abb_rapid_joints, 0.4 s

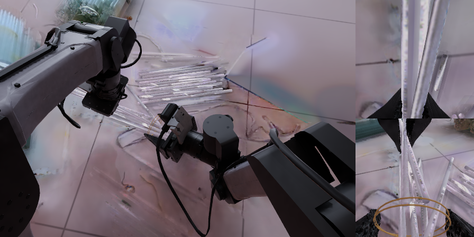R joints 23 114 30 66 -33 -9, 344 28 52, 51 81 -28, 84 -54 -2, 61. L joints -15 121 95 -63 -15 -85, 403 153 58, 8 24 -97, 93 -36 -1, 14. Camera 122 -7 581, 42 -3 -91, -3 -100 2
T_ROB_R: MoveAbsJ [23.4,114.1,29.5,66.0,-33.3,-9.0], vmax, fine, tool0;
T_ROB_R: g_MoveTo 61.0;
T_ROB_L: MoveAbsJ [-15.5,120.7,95.0,-63.2,-14.6,-85.1], vmax, fine, tool0;
T_ROB_L: g_MoveTo 14.0;

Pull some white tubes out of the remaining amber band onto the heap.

T_ROB_R: g_MoveTo 54.2;
T_ROB_L: MoveAbsJ [-14.3,120.3,95.3,-61.8,-15.1,-70.1], vmax, fine, tool0;
T_ROB_L: g_MoveTo 12.4;
